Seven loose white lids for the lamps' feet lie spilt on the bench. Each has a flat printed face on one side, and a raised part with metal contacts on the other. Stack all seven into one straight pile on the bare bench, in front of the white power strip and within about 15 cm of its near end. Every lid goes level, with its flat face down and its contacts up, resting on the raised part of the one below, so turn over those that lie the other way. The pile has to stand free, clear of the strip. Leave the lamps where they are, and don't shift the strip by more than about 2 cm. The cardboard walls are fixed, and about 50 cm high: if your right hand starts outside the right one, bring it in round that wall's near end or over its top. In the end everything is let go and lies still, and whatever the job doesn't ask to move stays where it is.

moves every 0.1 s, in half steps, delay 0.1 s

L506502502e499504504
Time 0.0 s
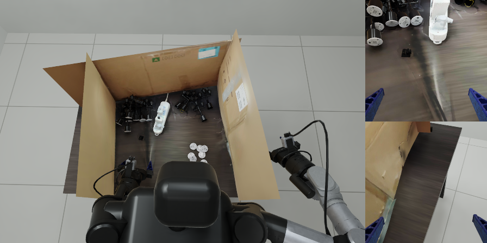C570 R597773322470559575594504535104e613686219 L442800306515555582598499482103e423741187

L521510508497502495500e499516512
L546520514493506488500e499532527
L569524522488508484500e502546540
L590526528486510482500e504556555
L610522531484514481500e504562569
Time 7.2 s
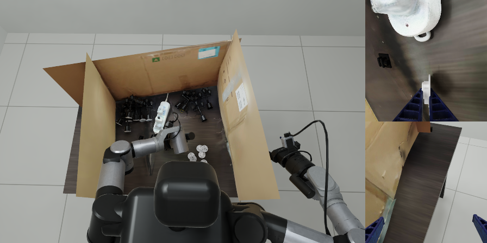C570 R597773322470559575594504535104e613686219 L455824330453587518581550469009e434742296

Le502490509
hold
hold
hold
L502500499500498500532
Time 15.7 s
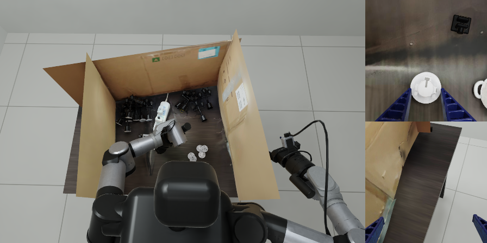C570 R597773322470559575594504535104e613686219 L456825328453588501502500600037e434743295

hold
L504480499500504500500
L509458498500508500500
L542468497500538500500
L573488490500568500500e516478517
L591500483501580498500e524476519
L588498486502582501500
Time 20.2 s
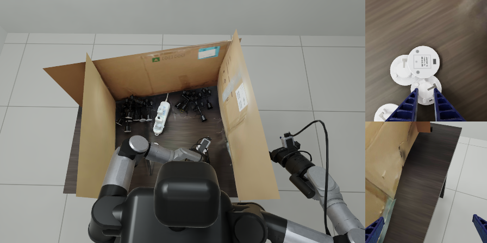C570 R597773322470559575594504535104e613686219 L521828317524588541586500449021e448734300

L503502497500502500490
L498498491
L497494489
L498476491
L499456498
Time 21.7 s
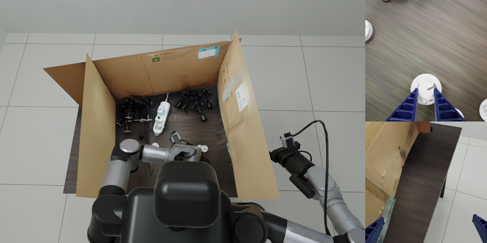C570 R597773322470559575594504535104e613686219 L488817323475588540584499555021e441740297

L420502514498424499490e487484511
L420498522501424502490
L421500516499424502490
L420502512498424499490
L427502512500430500490e478480513
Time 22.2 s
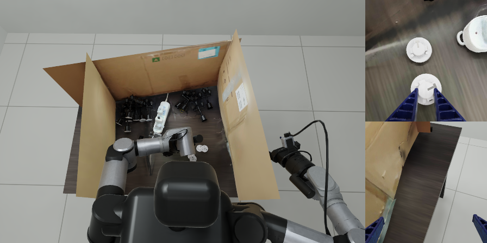C570 R597773322470559575594504535104e613686219 L467818327455588513527500596021e438739298

L435502512499436502490e481474516
L461512515501464502490
L484528506500484500490
L499526498
L501518496e505490505
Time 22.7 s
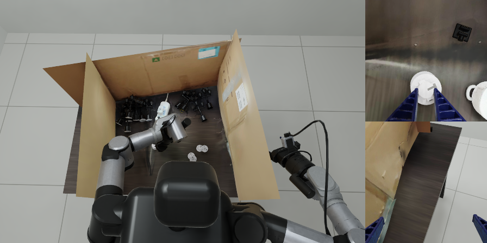C570 R597773322470559575594504535104e613686219 L456821329453588495489500599021e435737299

L503510497e502488509
hold
hold
hold
L498500499500502500528
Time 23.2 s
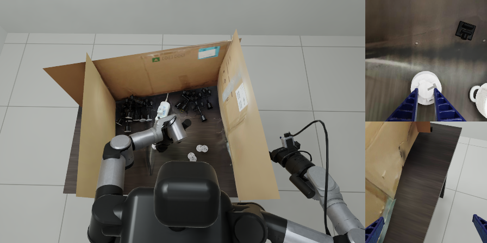C570 R597773322470559575594504535104e613686219 L456823329453588495489500599021e436736300

L498500499500500500528
L500500500500500500519
hold
hold
hold
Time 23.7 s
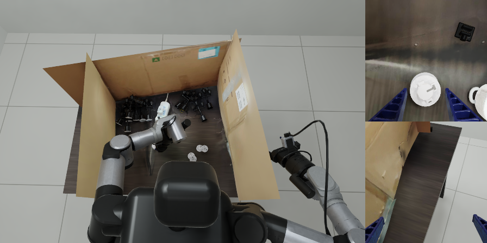C570 R597773322470559575594504535104e613686219 L456823329453588495489500599047e435735300

hold
L507480498499504498500
L512460495499506498500
L556470484494534490500
L600492466488562482500e524482511
L624502454485574479500e539482510
L623500458489576480500
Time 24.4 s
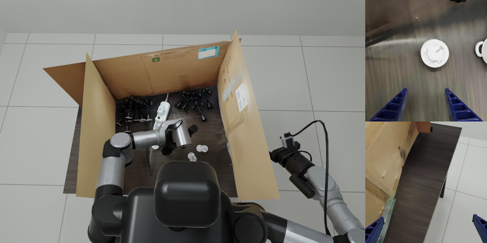C570 R597773322470559575594504535104e613686219 L470818324461592502520506598047e437733301

L626502455487576480500
L626504455485576479500
L615502458487568480500
L603502461488562482500
L566510476492540490500
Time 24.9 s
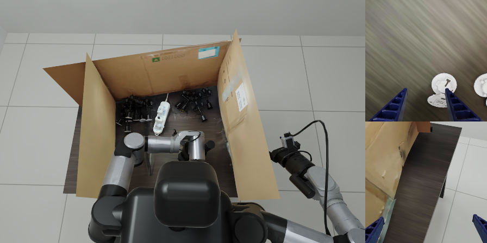C570 R597773322470559575594504535104e613686219 L502819312484598509579507561047e448732301

L532516488497518495500
L509512496501506498500
L503504497
hold
hold
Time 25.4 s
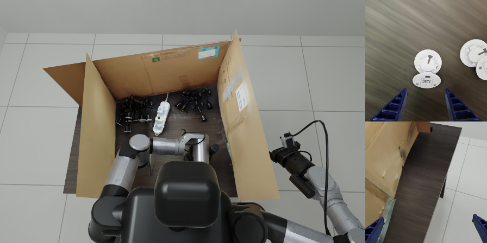C570 R597773322470559575594504535104e613686219 L509821310489599509587505550047e453732300

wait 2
L500512500
L499522502
L501524498
L501520498
L501518498
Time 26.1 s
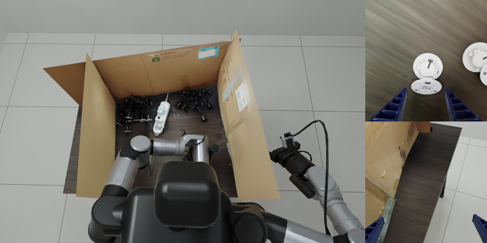C570 R597773322470559575594504535104e613686219 L508825310489599509587505550047e453734299

L501514498
L503508497
L502502499
hold
hold
